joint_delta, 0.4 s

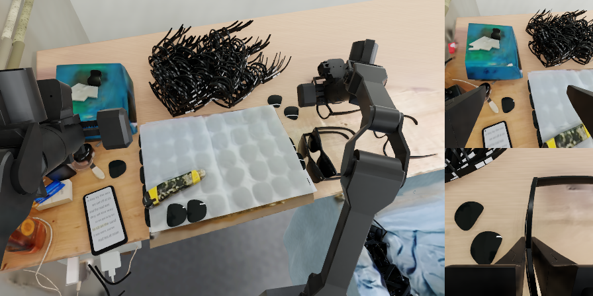R joints -24 135 113 -36 -19 -20, 552 -371 64, 59 9 -80, 6 -100 -7, 4. L joints 0 69 73 -43 1 -1, 353 188 282, 78 -2 -63, -1 -100 2, 86. Camera 20 -23 676, 53 -6 -84, -12 -99 -1

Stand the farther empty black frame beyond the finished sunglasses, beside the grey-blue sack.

R521478411573509579496
